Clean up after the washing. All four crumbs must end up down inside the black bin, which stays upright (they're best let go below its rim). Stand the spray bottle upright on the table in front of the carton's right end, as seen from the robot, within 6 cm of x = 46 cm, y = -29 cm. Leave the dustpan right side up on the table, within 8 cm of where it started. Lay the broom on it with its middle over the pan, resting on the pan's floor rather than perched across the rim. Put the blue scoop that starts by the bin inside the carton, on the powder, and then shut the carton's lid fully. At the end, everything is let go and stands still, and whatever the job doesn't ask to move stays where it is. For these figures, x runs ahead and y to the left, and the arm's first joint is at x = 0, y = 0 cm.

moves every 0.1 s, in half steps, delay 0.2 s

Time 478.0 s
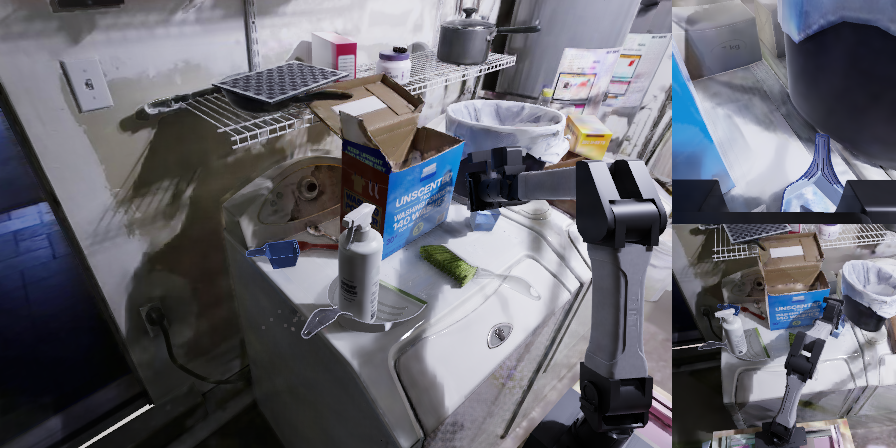C535 R597641474493553584599490514029

R498508509
R497504503
hold
R499502502
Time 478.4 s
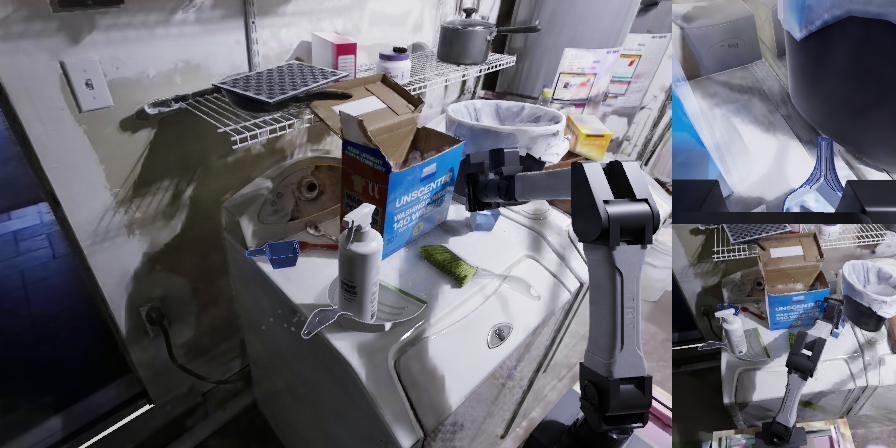C535 R596642475493554584599490514029

R499502502
hold
R498504501
R500504500
hold
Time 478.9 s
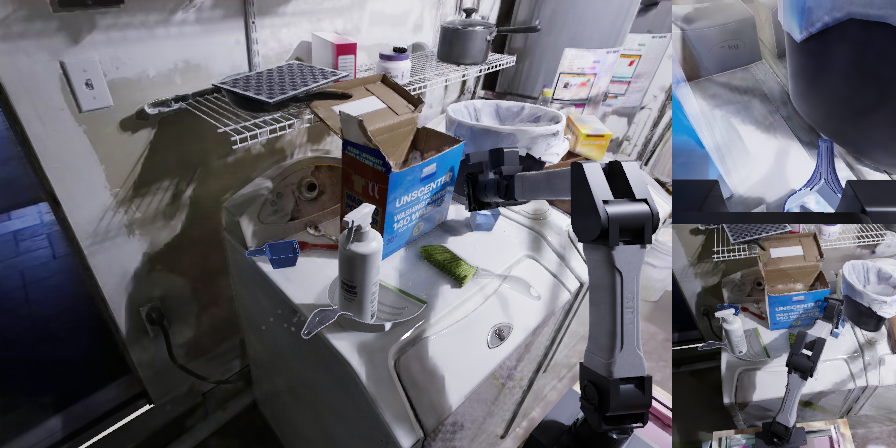C535 R596642475493554584599491514029

hold
R500500500500502500471
R500500500500502500471
R500500500500500500484
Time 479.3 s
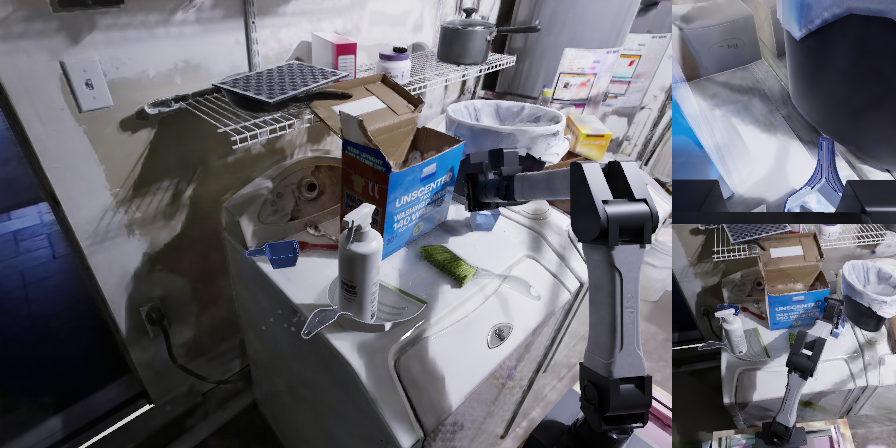C535 R596642475494553584599491513008

hold
hold
hold
hold
